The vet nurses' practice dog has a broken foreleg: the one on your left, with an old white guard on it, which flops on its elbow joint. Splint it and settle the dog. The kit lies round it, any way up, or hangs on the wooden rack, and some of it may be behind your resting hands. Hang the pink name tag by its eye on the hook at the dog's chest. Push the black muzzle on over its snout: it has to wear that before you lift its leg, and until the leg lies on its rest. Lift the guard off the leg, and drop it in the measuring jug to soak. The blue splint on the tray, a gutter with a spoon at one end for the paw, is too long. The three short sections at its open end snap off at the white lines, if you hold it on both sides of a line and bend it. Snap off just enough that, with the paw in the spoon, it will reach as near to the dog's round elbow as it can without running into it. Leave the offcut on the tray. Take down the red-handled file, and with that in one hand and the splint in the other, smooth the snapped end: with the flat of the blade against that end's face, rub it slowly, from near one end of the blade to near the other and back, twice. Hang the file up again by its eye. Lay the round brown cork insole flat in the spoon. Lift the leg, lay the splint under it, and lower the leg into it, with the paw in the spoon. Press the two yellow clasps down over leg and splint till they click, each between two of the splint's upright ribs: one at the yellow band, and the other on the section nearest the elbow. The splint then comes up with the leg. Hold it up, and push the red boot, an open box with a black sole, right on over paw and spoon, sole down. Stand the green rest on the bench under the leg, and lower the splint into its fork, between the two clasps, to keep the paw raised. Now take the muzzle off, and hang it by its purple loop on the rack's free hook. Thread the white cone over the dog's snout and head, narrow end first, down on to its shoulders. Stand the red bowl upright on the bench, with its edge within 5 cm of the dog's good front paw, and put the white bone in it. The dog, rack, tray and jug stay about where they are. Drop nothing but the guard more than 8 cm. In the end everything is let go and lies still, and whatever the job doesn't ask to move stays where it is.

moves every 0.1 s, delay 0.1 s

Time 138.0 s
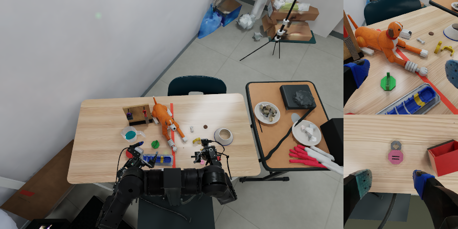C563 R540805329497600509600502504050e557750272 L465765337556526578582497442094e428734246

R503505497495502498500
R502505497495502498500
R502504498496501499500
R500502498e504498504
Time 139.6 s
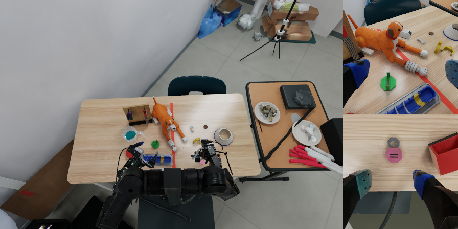C563 R542808328500600502600500500050e560749277 L465765337556526578582497442094e428734246

R498517501e502500505
R498513499e504498505
R501511499499500500492
R501511500500501500492
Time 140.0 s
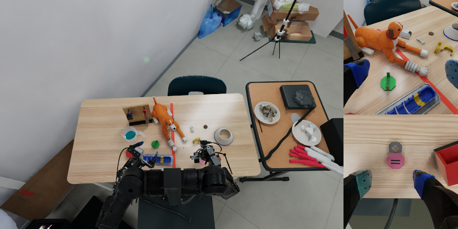C563 R541813328500600502600500501047e560749278 L465765337556526578582497442094e428734246

R500511500500501500495
R497510499
R498506500
R498505500e503499504
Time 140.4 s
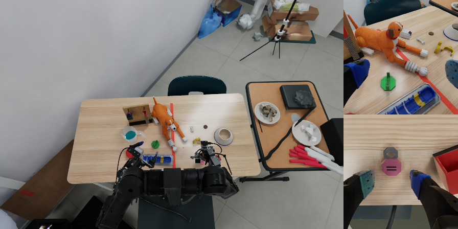C563 R542817328500600501600500499043e559749279 L465765337556526578582497442094e428734246

R498506500e503498505
R500508499
R501506499
R500503499
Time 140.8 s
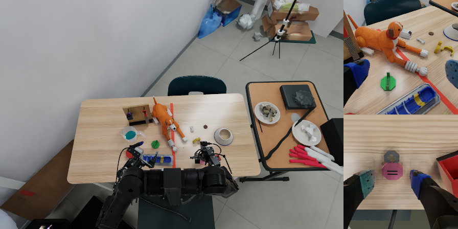C563 R542819328500600502600500500043e559749279 L465765337556526578582497442094e428734246

R498503500
R498502500500500500460
R497501499500499500460
R498500499500499501471
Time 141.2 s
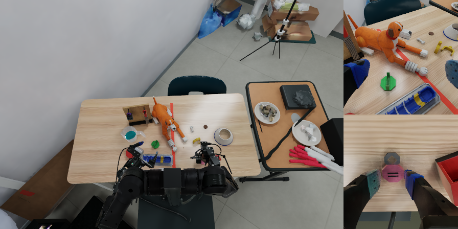C563 R542820328500600502600500499027e559749280 L465765337556526578582497442094e428734246

R497500499499500501474
R498501499500500500474
R498500500500500500474
R498500499
R498500499
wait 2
R499497499 L498500503498499501461
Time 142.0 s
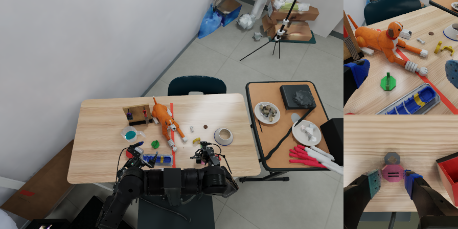C563 R541820328500600502600500500027e559749280 L465765337556526578582497442094e428734246

R499494499 L496500506496498501461
R499488501 L491497514494495502473
R500483502501499500490 L486496520491493503492
R497481507505497501490 L483494526489491504500
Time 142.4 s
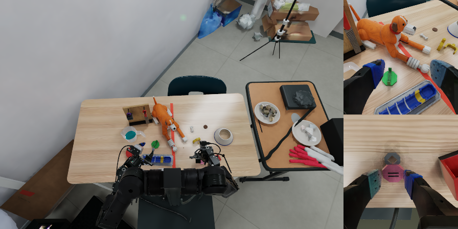C563 R540816329499600502600501501027e560749280 L462766341551536578585492448055e426736249

R492482511507496502490 L481494529487491505500
R484487516511494503490 L481492531486490506500
R480491522514492503490 L480492532486490506500
R476494524516491504490e497502503 L482493531487491505500
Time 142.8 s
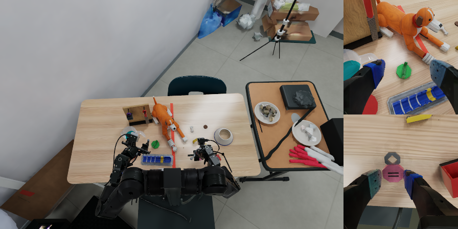C563 R535810335495599516600504509027e560749279 L454765352536556574593488464055e423740261

R473496525516490504490e496502503 L481495530486490505500
R474495527517490504490 L480497530485489505500
R473495528517490505490 L480495531485490504500
R475496526516490504490 L479496530485490504500
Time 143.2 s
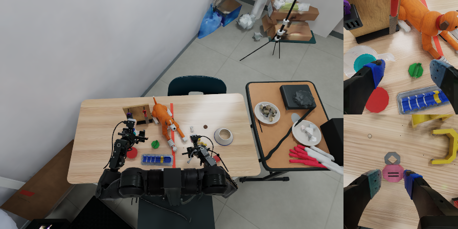C563 R524808344486593535597507522027e558750280 L448764362524571566597488478055e420742278

R475497526516490503490 L478496530485489505500
R474496527516490504490 L479497530484489505500
R475497527516490504490 L480496530484489504500e502477550
R476497527516491504490 L480497530484489504500e504472548
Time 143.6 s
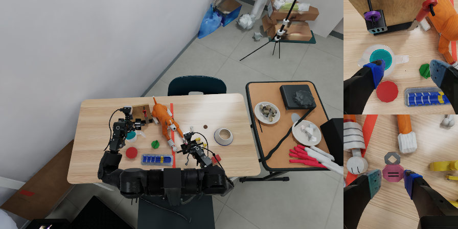C563 R513807354474581552593506537027e555752282 L439762374511585551599491494055e420738298

R479498523514492503490 L479497526485489505500
R487499515508495502490 L486498518490492503500
R491501513505497501490 L492500513492495501500
R491502515505497500490 L491501511492495502500e505481519
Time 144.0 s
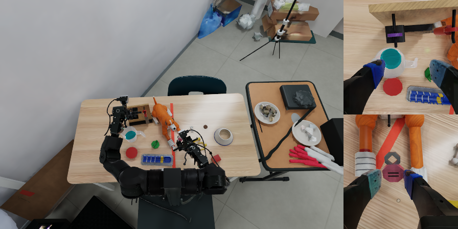C563 R505806363465570562589503546027e551753286 L432761383501594535600496508055e423729314

R491502514505497501490 L492499511493495502500e504479518
R494502510504498501490 L493499508495496502500
R497503508 L495500506497498501500
R497503507 L498500505498499501500
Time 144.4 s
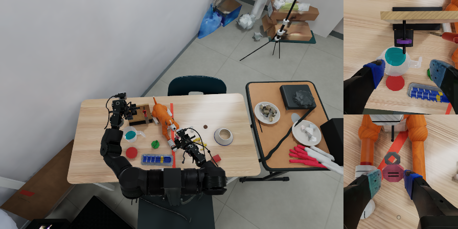C563 R501807366462567564587502549027e548753289 L430761386497596527599499514055e425724319

R497502508 L498500504498499501500
R498502508 L499499504498499501500e500488506
R499501506 L499500503e498488504
R499501506 L496499502
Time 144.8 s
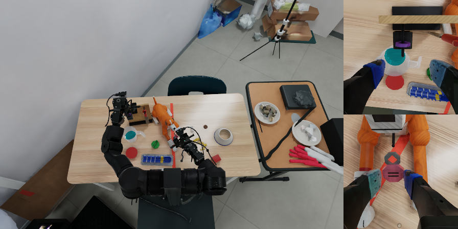C563 R500808369462567564587502549027e546753292 L431761388497597525599500513055e426721321

R499503506 L494499500
R499501504 L498500500
R501500502
R502500502
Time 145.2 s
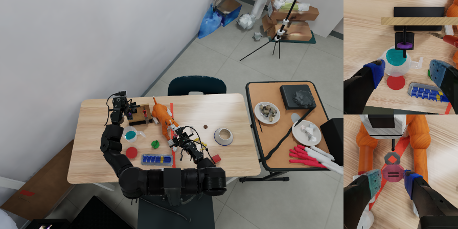C563 R499808370462567564587502549027e545753293 L430761388496597525599501514055e426720321

R502500502
R502499502
R501499502
R501499501
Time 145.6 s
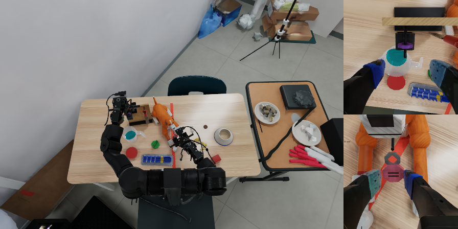C563 R499809370462567564587502549027e545753293 L429761388496597525599501515055e425720321

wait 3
R500500501
R499501501
R498501502
R497502503
R496503505
R496504505
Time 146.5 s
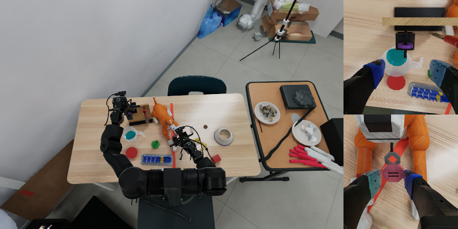C563 R499809371463566565587501549027e544753294 L429761388496597525599501515055e425720321

R496504505
R496504505
R496503505
R496503505
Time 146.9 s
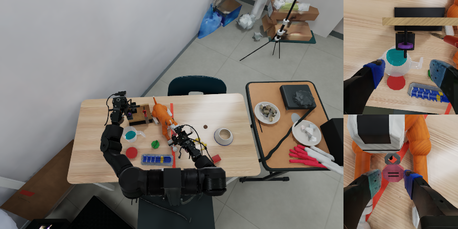C563 R498810373463566565587501549027e542753296 L429761388496597525599501515055e425720321

R497503504
R497502504
R498502502
R498501502
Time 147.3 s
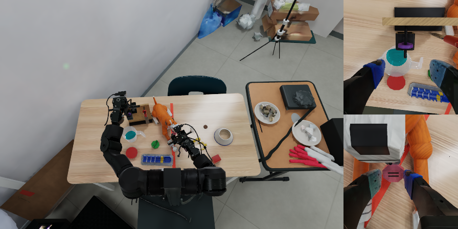C563 R497811375463566565587501549027e540753298 L429761388496597525599501515055e425720321

hold
Re503498504
Re504498503
hold
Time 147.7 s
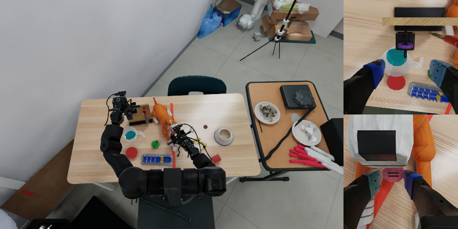C563 R496811375462566564586501550027e540752299 L429761388496597525599501515055e425720321

hold
hold
R500501500
R499501502
R498500504
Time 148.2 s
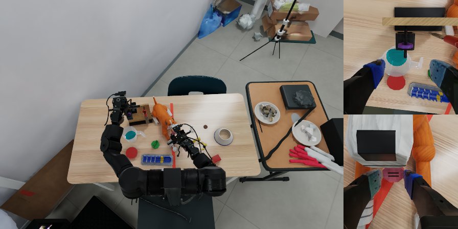C563 R496811375462566564587501550027e540752300 L429761388496597525599501515055e425720321

R498500504
R498501503501499500514
R498501502500499500508
R499501501500500500506
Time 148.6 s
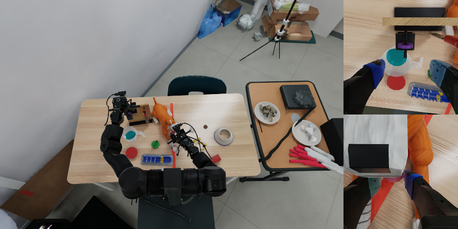C563 R496811377463566565587500549035e539752301 L429761388496597525599501515055e425720321

R497500500
R498501499
hold
hold
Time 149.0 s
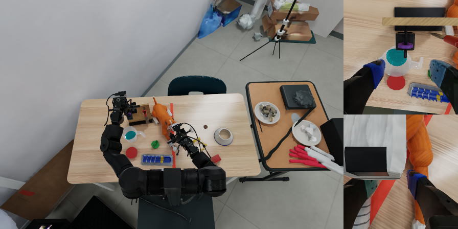C563 R496811377462566565587501549035e539752301 L429761388496597525599501515055e425720321

hold
hold
hold
hold
